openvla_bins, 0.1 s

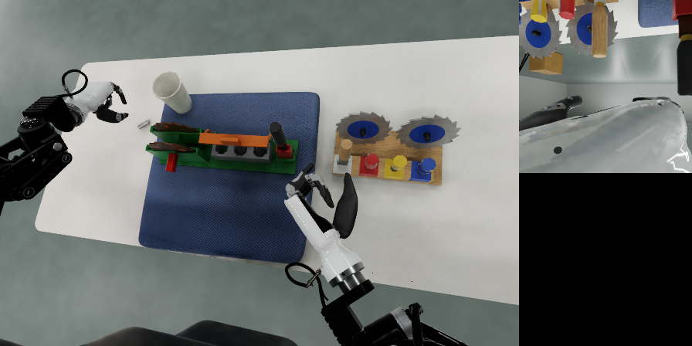R 117 -2 506, 39 -72 57, -92 -27 28, 54, tips -36 109 225, -28 177 203, -40 120 159, -60 125 150, -80 130 142. L -348 -166 788, 49 7 87, -17 -97 18, 26, tips 36 124 223, 32 167 208, 41 123 159, 61 128 151, 82 135 145. Camera 745, -20 -25 -95

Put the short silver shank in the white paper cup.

128 128 128 128 128 128 157 128 128 128 128 128 128 128 128 128 128 128 128 128 128 128 126 130 133 126 129 125 85 128 128 128 128 128 128 128 128 128 128 128 128 128 128 128
